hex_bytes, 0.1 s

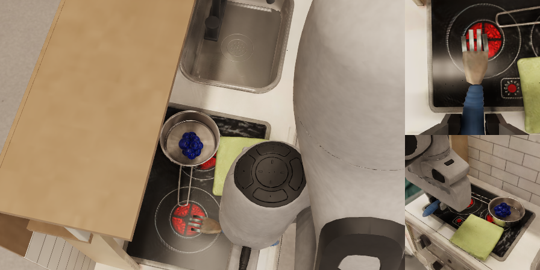R 63 753 150, -1 100 -1, 23 1 97, 22. Camera 808, 0 92 38, 100 0 0

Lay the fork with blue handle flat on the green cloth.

8008057FF800800800C2A
